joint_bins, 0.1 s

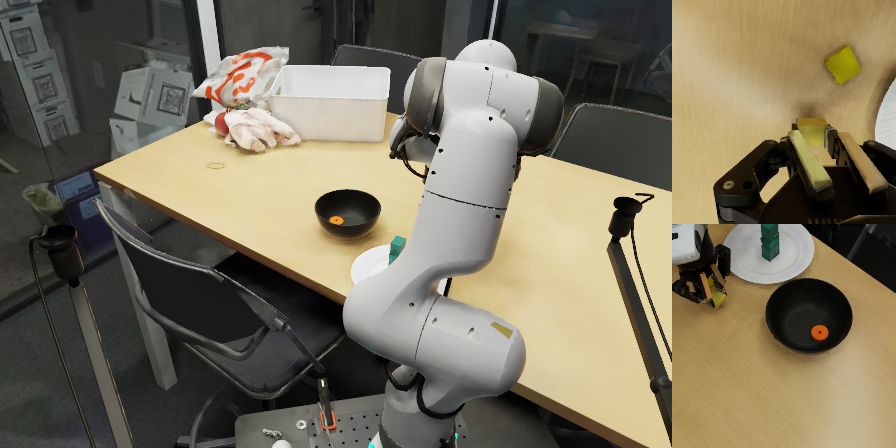R joints -36 25 18 -113 -1 139 -73, 597 -182 41, 7 12 -99, -80 60 1, 32. Camera -515 197 842, 81 -11 -57, -13 -99 -1

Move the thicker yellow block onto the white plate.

128 129 128 128 128 129 128 0
